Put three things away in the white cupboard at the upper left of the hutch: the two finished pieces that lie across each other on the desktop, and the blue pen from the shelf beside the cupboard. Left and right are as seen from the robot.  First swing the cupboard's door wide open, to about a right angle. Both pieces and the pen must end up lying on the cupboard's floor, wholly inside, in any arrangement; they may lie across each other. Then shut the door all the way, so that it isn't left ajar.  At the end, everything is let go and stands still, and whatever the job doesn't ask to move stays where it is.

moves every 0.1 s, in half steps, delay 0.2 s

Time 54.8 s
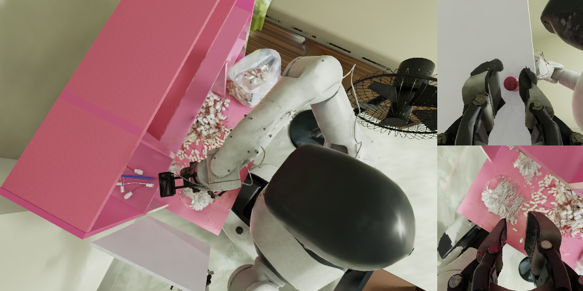C581 R475700254452587492484500599022e559635315 L486664194508416554600505492017e537694110

R546506546 L518500549502490508500
R547508550499502504500 L517500553504490507500
R545508551 L515502560504488507500e493564532
R545508551499502504500 L511502561502488510500e493568539
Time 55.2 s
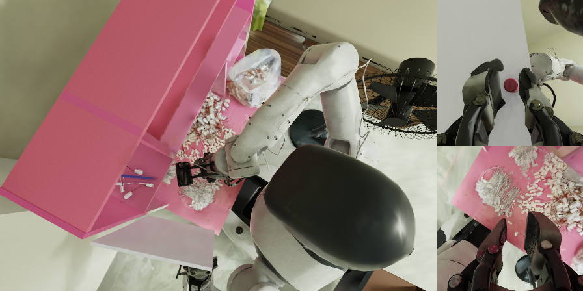C581 R485701262450586491483500599022e570637324 L490664204509416553599511500017e535701112

R543508551 L506500560504488509500
R543508551501502504500 L501500564504488507500
R545508551 L500500566502486508500
R547508548499502502500 L494500567501476504500
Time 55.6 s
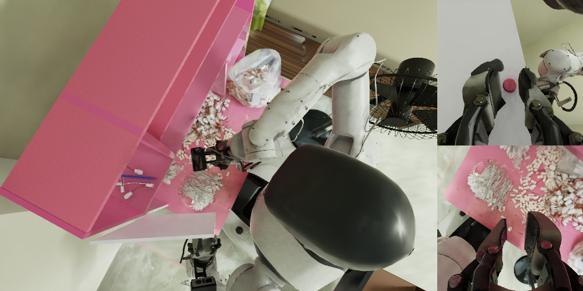C581 R494703272447584491484500599022e583640332 L493664217511416553598518509016e533713119

R545508551499502504500e577542529 L489502566502468500500
R543508549e576546525 L485500567501466498500
R543510543497502503500 L480500569501466498500
R536508537 L475500568502464500500
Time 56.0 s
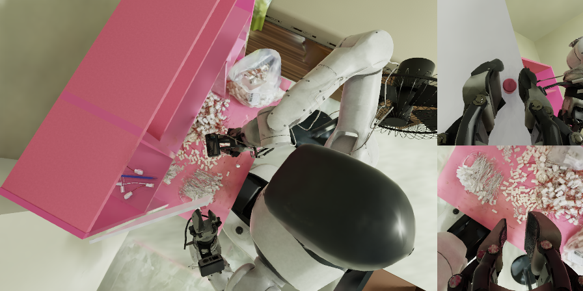C581 R503705283445583492485499599022e598646337 L492664230503416554593522529016e531725130

R530506532 L471502567501464498500
R518502522500502502500 L465502566501464496500
R510502514 L462502565501464498500
R505502505 L457502562501464498500
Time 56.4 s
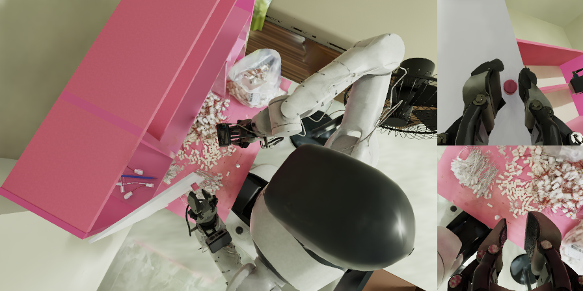C581 R510706290444582492486500599022e610652339 L487664244489415552582522553016e534734144

L453504561499466496500
L470504538499482496500
L473504531501484498500
L467506535500476498500
